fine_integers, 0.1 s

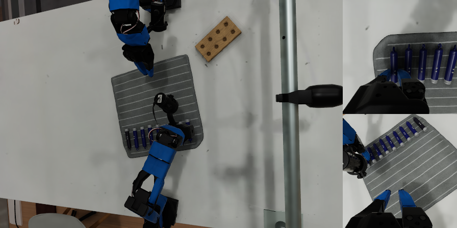R 11 -93 111, 1 64 -76, 92 -31 -24, 14. L -72 67 18, -1 -4 -100, 98 18 -2, 12. Camera -263 -25 665, 34 7 -94, -94 -1 -34
1088,-9269,11101,-20993,-13842,-5191,1411,-7225,6653,1786,19977,24040,-633,1156

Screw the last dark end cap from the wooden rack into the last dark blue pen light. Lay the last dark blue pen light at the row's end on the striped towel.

975,-9302,11172,-20993,-13842,-5191,1364,-7113,7056,1467,20001,24069,-495,0
